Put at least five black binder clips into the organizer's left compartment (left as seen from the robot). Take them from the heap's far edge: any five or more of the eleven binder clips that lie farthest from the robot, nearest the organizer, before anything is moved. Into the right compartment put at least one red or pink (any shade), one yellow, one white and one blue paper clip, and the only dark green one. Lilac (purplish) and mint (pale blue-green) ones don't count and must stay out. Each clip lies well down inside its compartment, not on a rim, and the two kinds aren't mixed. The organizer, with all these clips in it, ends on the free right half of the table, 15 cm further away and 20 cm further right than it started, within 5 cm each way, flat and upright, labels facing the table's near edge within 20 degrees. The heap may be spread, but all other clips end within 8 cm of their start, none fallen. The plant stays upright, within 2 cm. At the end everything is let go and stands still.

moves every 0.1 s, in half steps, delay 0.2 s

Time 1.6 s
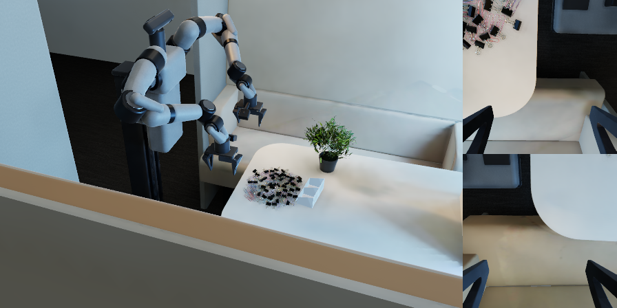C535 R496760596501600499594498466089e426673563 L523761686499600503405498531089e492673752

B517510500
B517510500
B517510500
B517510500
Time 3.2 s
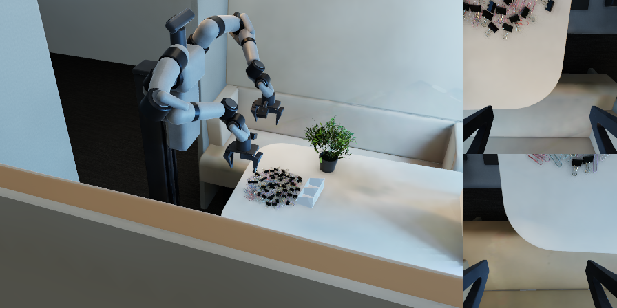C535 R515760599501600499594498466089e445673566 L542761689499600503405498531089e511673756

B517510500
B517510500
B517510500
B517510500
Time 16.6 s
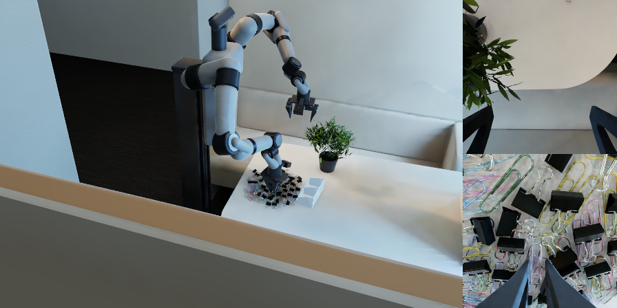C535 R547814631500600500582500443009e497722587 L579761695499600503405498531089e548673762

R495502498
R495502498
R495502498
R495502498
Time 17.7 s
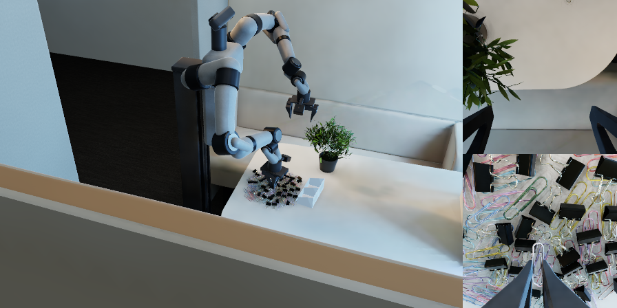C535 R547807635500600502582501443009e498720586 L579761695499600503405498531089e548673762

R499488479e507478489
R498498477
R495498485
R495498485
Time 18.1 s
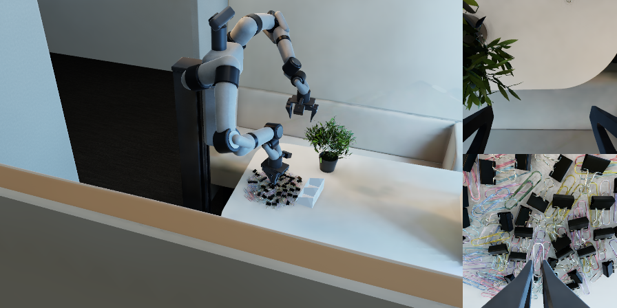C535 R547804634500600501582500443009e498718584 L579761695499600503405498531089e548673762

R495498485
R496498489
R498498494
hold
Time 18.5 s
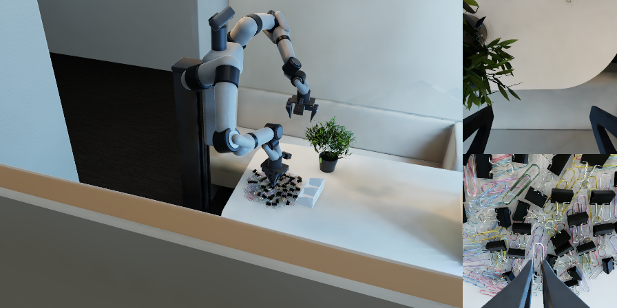C535 R546804632500600500582500442009e498717584 L579761695499600503405498531089e548673762

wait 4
R506498498500484500500
R513494495500468500500
R540488482497464499500
R567478479498464494500
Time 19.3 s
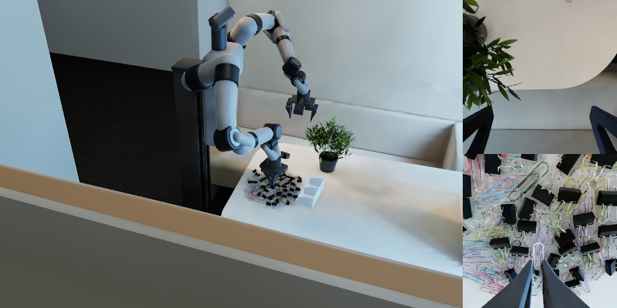C535 R544805632497600501587503451009e501712583 L579761695499600503405498531089e548673762

R581476482500464494500
R584478492501464496500
R570484494501472496500
R569488497501474496500
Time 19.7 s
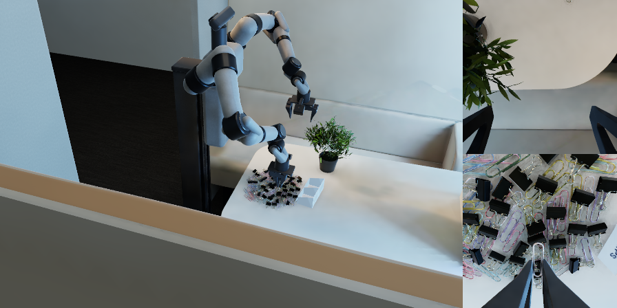C535 R556802624498600499596502472009e508700582 L579761695499600503405498531089e548673762

R568496495502472499500
R574496493499472498500
R578494492499468498500
R580496497501462497500
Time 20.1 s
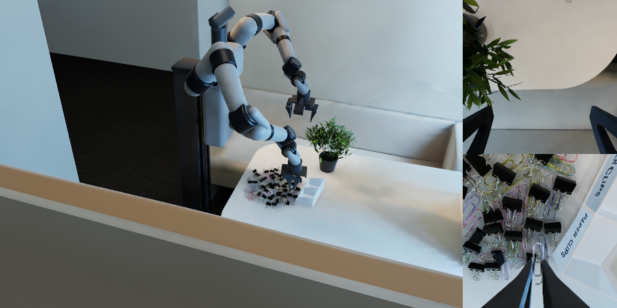C535 R569802619498600499600502491009e514695585 L579761695499600503405498531089e548673762

R556494504501476497500
R537504510501474497500
R532518514502464499500
R523522511500476500500
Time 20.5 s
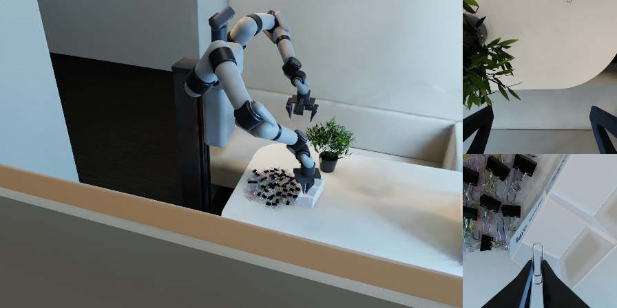C535 R578801616500600499600500507009e517694587 L579761695499600503405498531089e548673762

R512520517502490499500
R506520528502494499500
R509520525
R511512524
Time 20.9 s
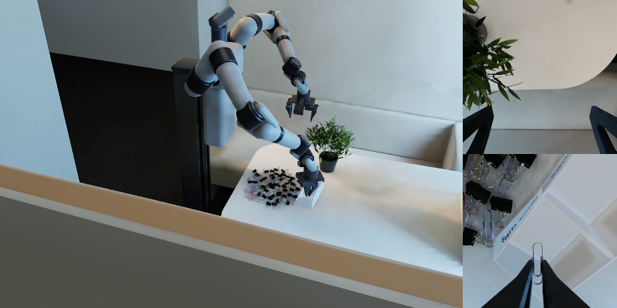C535 R580806615499600498599502517009e519696589 L579761695499600503405498531089e548673762

R510508522
R512502521503496497510
R512500521503496497510
R511500519502496499506
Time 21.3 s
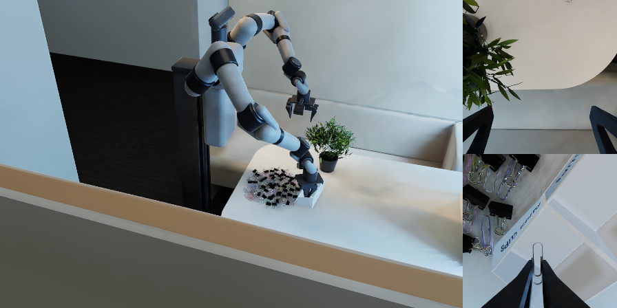C535 R580808615499600498599501517015e519697589 L579761695499600503405498531089e548673762

R510500518
R509500520
R505500520
R501494510
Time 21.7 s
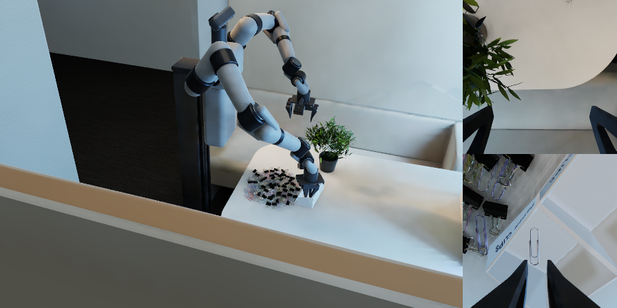C535 R581808616500600499598501518018e520698590 L579761695499600503405498531089e548673762

R501488504
R503480501
R500474494
R486470490498500501500
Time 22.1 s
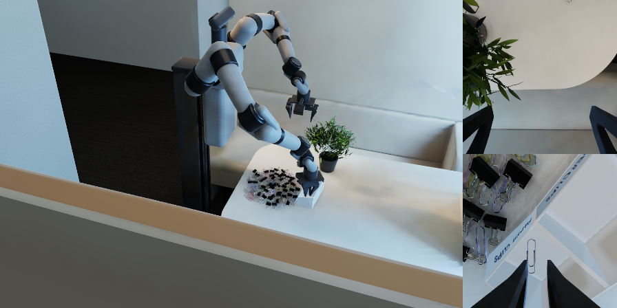C535 R581807619500600500598500520018e520697590 L579761695499600503405498531089e548673762

R470470487498498501500
R439482477497498503500
R425490473496500501500
R447496476
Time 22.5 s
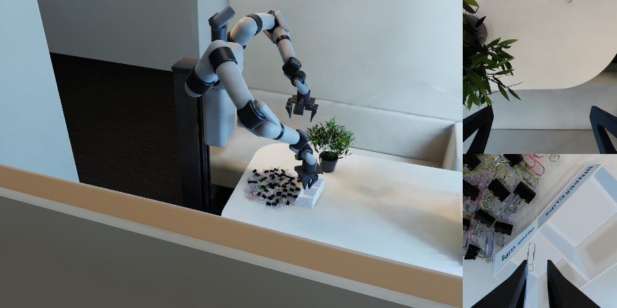C535 R577801622500600501597500525018e518693588 L579761695499600503405498531089e548673762

R448498478496502501500
R438496481
R423500485499500503500
R425500480498500501500
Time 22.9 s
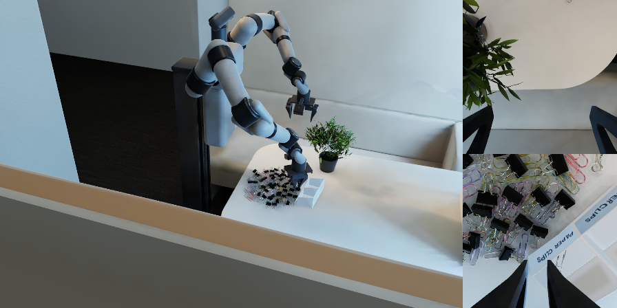C535 R565800623501600501596499527018e513689584 L579761695499600503405498531089e548673762

R426498477496500499500
R429498480496500499500
R430498482496500499500
R428498483496500499500
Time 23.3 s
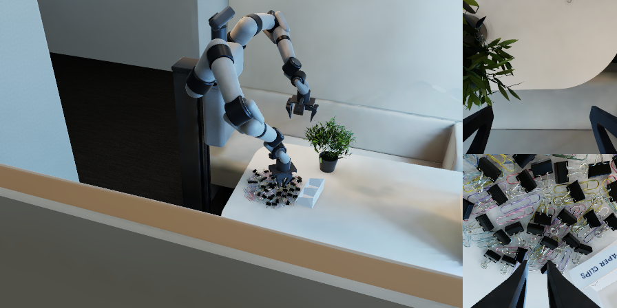C535 R550801624499600501596500529018e507686581 L579761695499600503405498531089e548673762

R428498483496500501500
R430502482498498501500
R433504483497498499500
R443504484
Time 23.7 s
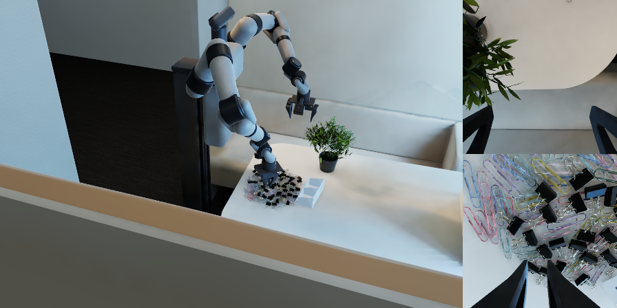C535 R534801625499600501594500533018e502684579 L579761695499600503405498531089e548673762

R459518487496500499500
R471528485497498499500
R468530488e483524495
R478528491e486526496
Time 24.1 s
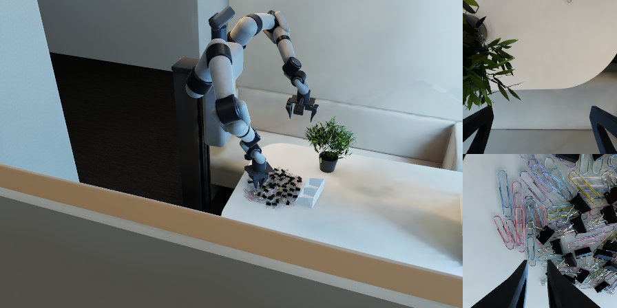C535 R528805624501600500594499535018e499686578 L579761695499600503405498531089e548673762

R488526491
R490524484
R496520489
R498514494
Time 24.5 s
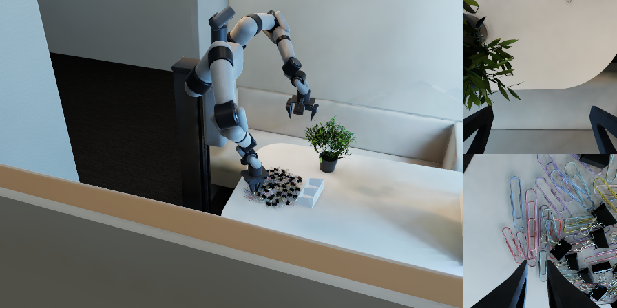C535 R525809623499600500594501535018e498690578 L579761695499600503405498531089e548673762

R501512497
R503512501
R504512501
R503512501
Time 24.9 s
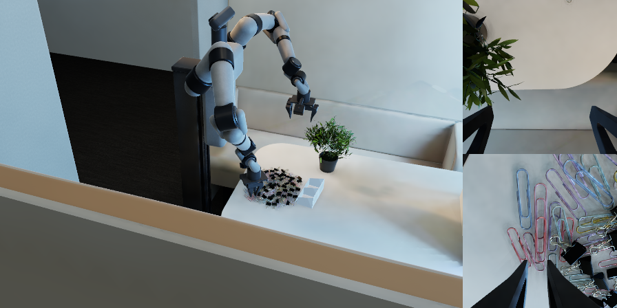C535 R524812622499600499594501534018e498691578 L579761695499600503405498531089e548673762

R503508501
R503502501
hold
R504500501
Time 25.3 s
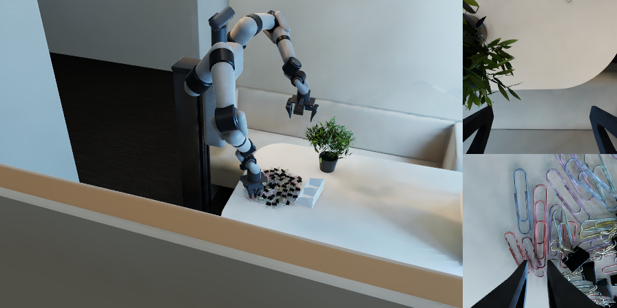C535 R524813622499600499594501534018e499693579 L579761695499600503405498531089e548673762

R504500501
R504500501
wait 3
R502502499
R503504501
R501506502
R499506503
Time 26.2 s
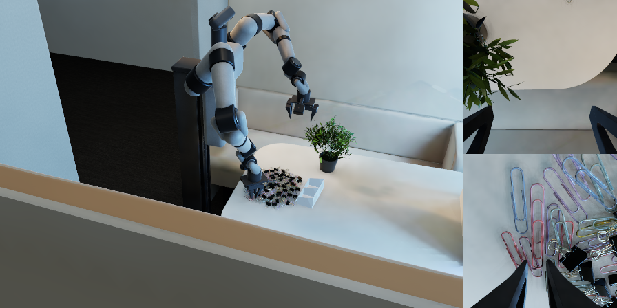C535 R525814622500600499594501534018e499693579 L579761695499600503405498531089e548673762

R498504501
hold
hold
hold
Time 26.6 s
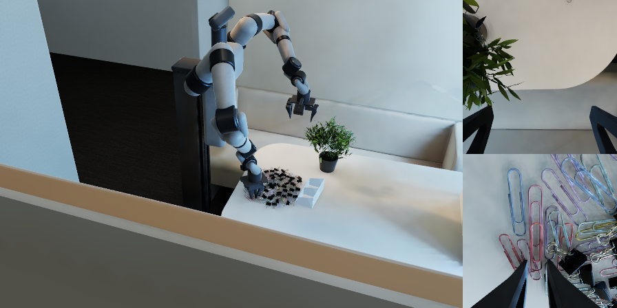C535 R525814622500600499594501534018e499694579 L579761695499600503405498531089e548673762

hold
R498500501
R497500499498500501491
R499500498498500501491
R496500501500500500495
R496500499
hold
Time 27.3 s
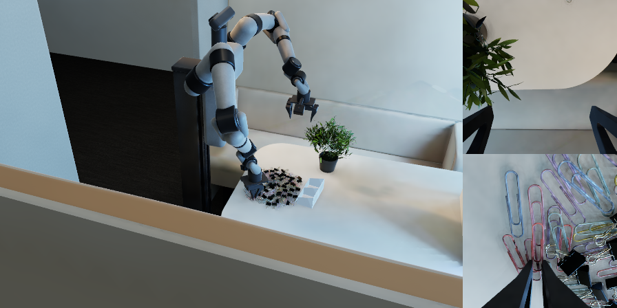C535 R526814623500600500594500535009e499694579 L579761695499600503405498531089e548673762

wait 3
R497492499
R497484497
R499468496
R506456492
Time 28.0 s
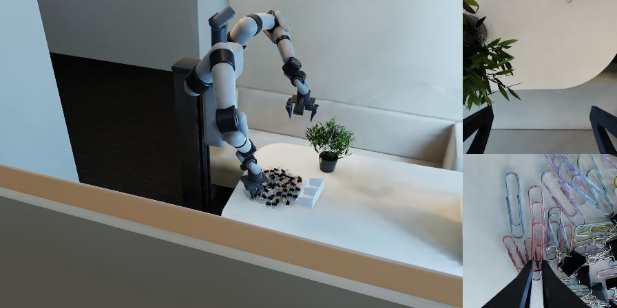C535 R525813625500600501593500536009e499692579 L579761695499600503405498531089e548673762

R504454482
R496458478
R496474482
R498490484
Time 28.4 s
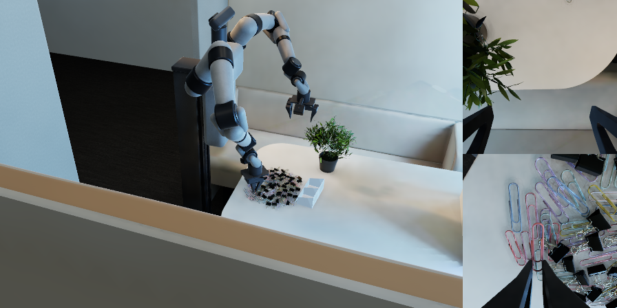C535 R526805625501600501593499537009e498688578 L579761695499600503405498531089e548673762

R497498484
R497498484
R497498486
R495498487
R499498490
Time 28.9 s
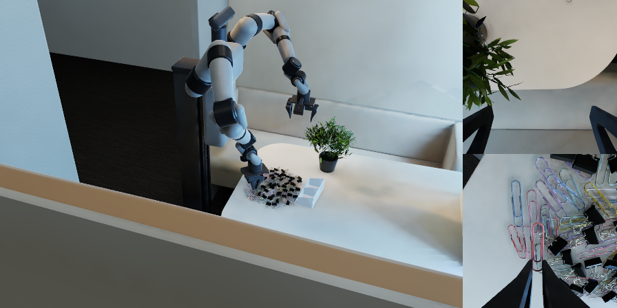C535 R526804625501600501593499536009e498686578 L579761695499600503405498531089e548673762

R500498494
hold
hold
hold
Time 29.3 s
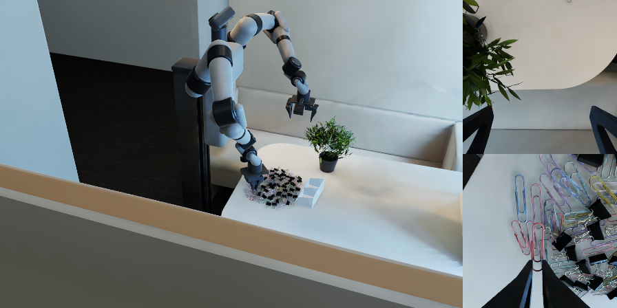C535 R525804624500600500594500535009e497686577 L579761695499600503405498531089e548673762

hold
R506498498500502500500
R514498497500506500500
R535496496500506500500
R549494494500506500500
R560494496
R571492503502502499500
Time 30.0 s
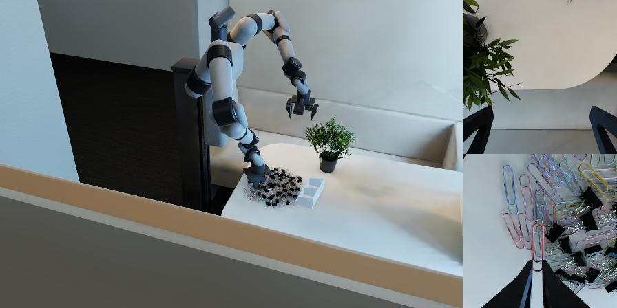C535 R532803620499600499596501529009e498686578 L579761695499600503405498531089e548673762

R563494510
R563492516503498497500
R564494514503500501500
R576490511
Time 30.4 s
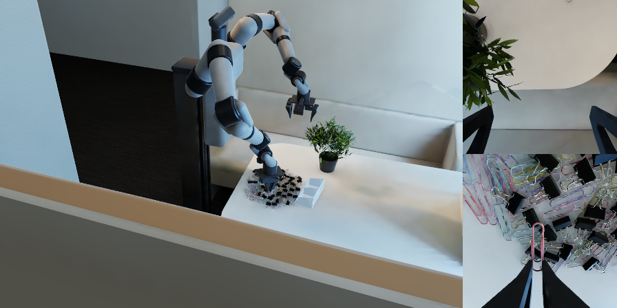C535 R543802617499600498597501526009e502686578 L579761695499600503405498531089e548673762

R577492515503498497500
R574496517504500499500
R573496515
R572498517504498499500
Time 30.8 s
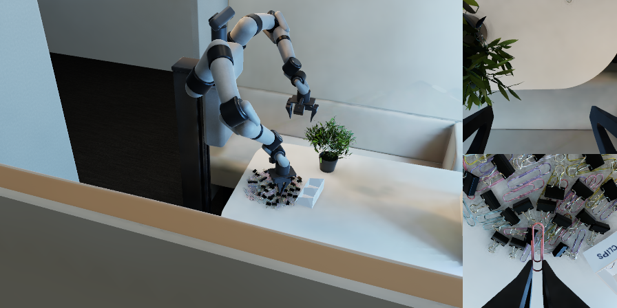C535 R556800615500600497597501523009e506687580 L579761695499600503405498531089e548673762

R571502520504500501500
R568502519
R569504522504500499500
R569508522504500501500
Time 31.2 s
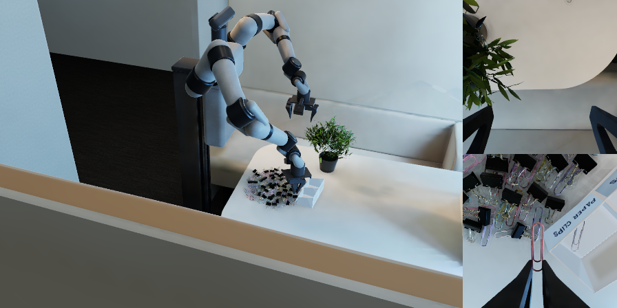C535 R570800613500600497598500520009e512690583 L579761695499600503405498531089e548673762

R557516524504502501500
R541524526
R517530530
R506530528
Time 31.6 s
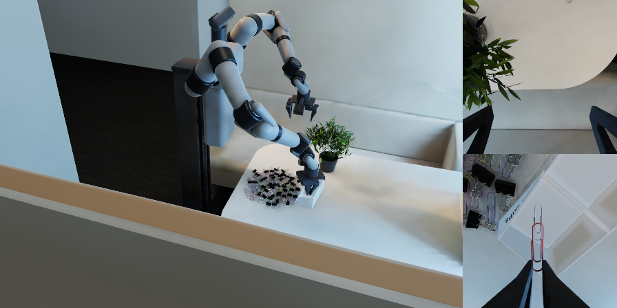C535 R581803611500600498599501516009e517694587 L579761695499600503405498531089e548673762

R507524527
R511520526
R509516526
R511510526
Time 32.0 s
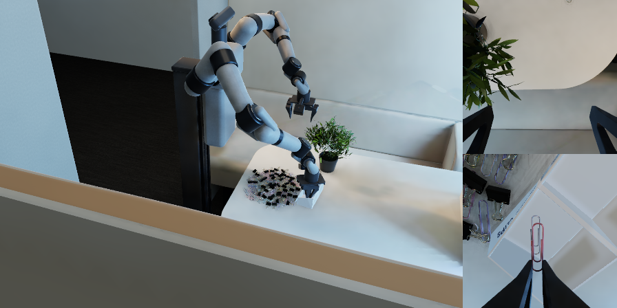C535 R580807612498600498599503516009e518698588 L579761695499600503405498531089e548673762

R511506526503496497510
R513502525503496497510
R511500524503496497507
R511500524
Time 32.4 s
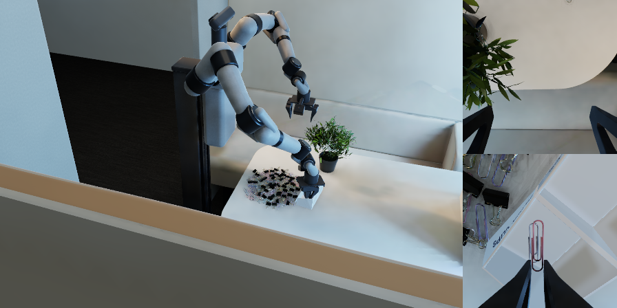C535 R580808612498600498599503516017e518699589 L579761695499600503405498531089e548673762

R511500524
R511500524
R509494518
R506486511
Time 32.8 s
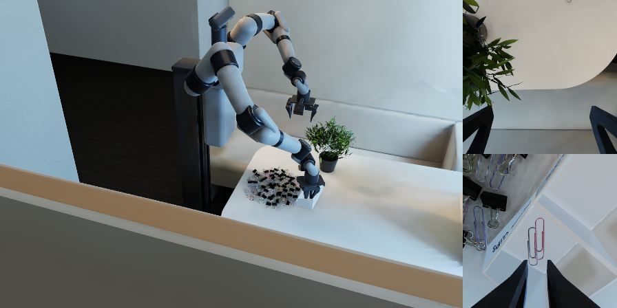C535 R581808614498600499598502517018e519699589 L579761695499600503405498531089e548673762

R503476503
R500470500
R490468495497486499500
R471472489496472501500
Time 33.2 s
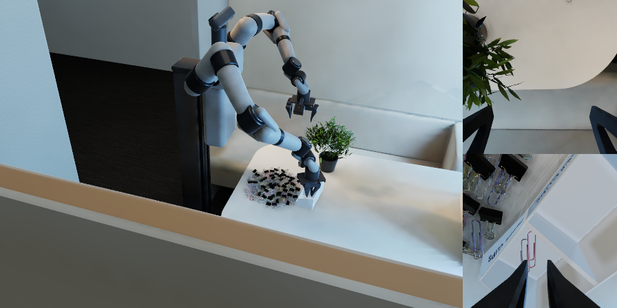C535 R583804619501600501598499522018e518697589 L579761695499600503405498531089e548673762

R447482493497464503500
R439486500496464501500e471472476
R431492509496468501500e469478477
R427498511496474501500
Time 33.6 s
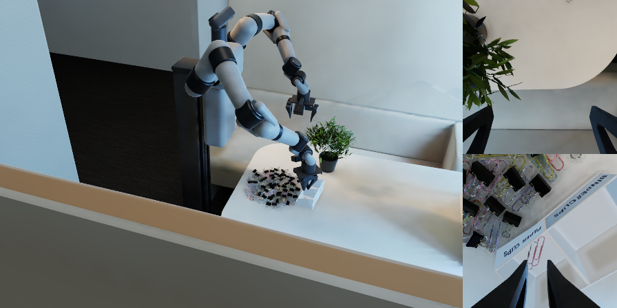C535 R574801623500600501589499546018e516692586 L579761695499600503405498531089e548673762

R437500503496480501500
R443498505497478499500
R441496508497476499500
R438498511498478501500
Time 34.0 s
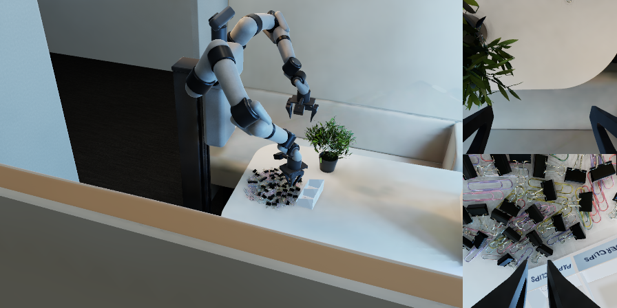C535 R561801628500600500579500562018e513689584 L579761695499600503405498531089e548673762

R440498510498478501500
R440496510497474499500
R442498510498476501500
R440498510498478501500
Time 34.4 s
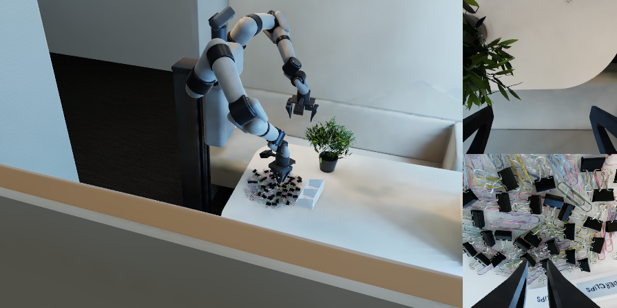C535 R550801633500600500567500574018e511687583 L579761695499600503405498531089e548673762

R441498512497476499500
R441498512500478500500
R445506513500474500500
R448510514497470499500
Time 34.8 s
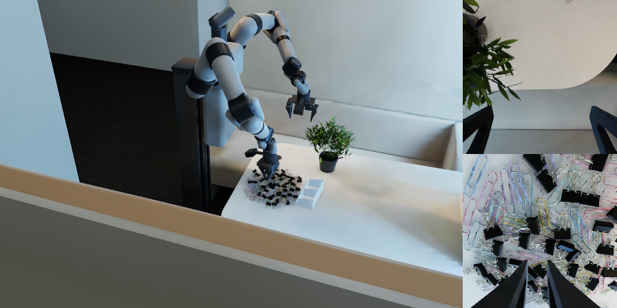C535 R537801639500600500551500586018e510685584 L579761695499600503405498531089e548673762

R458510513498478501500
R477516519502476499500e501520502
R490526514501474497500e503528503
R480530509499478503500
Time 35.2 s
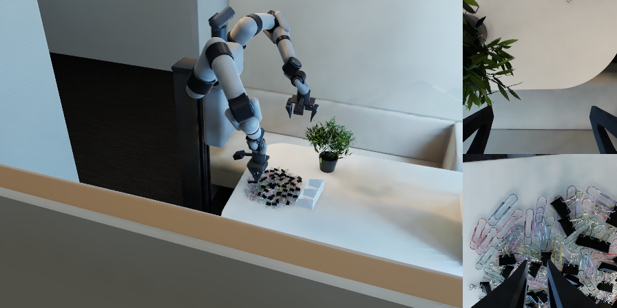C535 R531803640501600499537500593018e511687584 L579761695499600503405498531089e548673762

R485528505499488503500
R496522506
R496520501e490524497
R497516503e488522496
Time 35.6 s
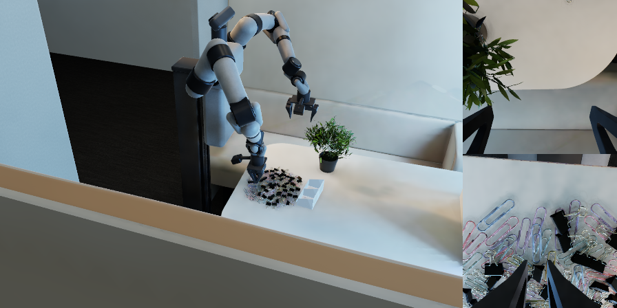C535 R529809642500600499528501596018e511691585 L579761695499600503405498531089e548673762

R495514498
R493514486
R495514487
R495514491
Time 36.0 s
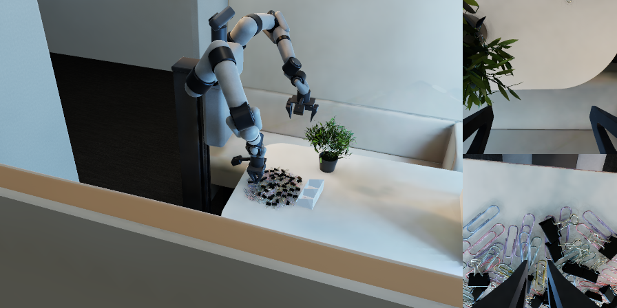C535 R529811643501600500527500596018e511695585 L579761695499600503405498531089e548673762

R495512493
R498506494
R501502496e490506495
Re490506495
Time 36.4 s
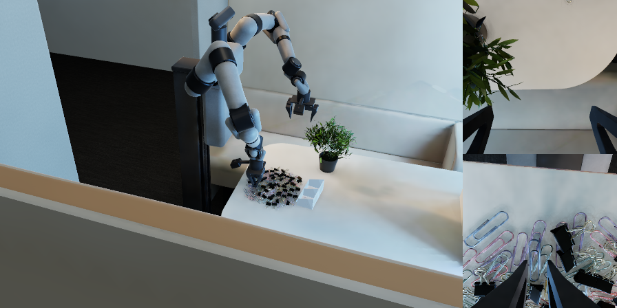C535 R528813642500600499528501596018e511696585 L579761695499600503405498531089e548673762

R498502494
R492502488
R492502490
R495500493
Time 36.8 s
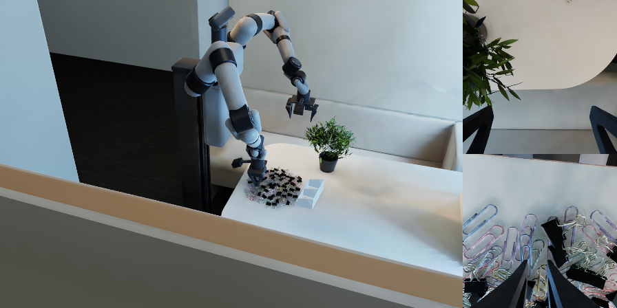C535 R529813643501600500527500596018e511697585 L579761695499600503405498531089e548673762

hold
hold
hold
hold
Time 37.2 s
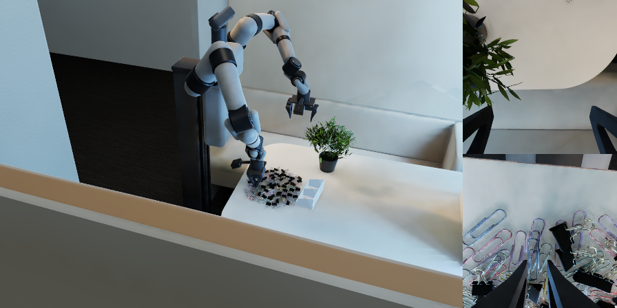C535 R528813642500600499527500596018e510696585 L579761695499600503405498531089e548673762

hold
R497500499
R494500496
R494504496
R497506497
R497506499
R499506498
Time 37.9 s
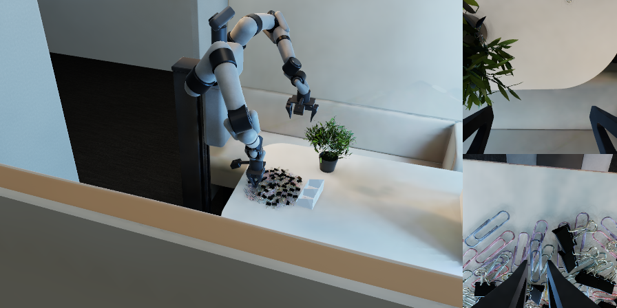C535 R528813642500600500527500596018e509697584 L579761695499600503405498531089e548673762

R501506497
R502504499
hold
hold
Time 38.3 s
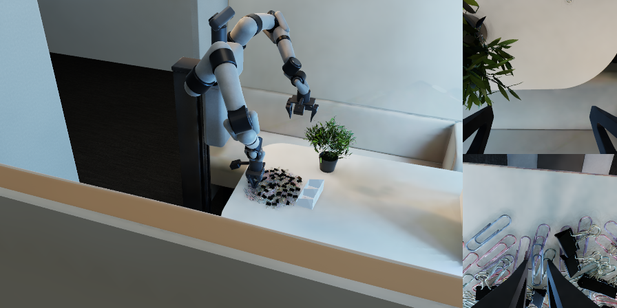C535 R527814641500600499527501596018e509697584 L579761695499600503405498531089e548673762

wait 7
R500502500500498500491
R499502498500498500491
R501502497500500500494
hold
hold
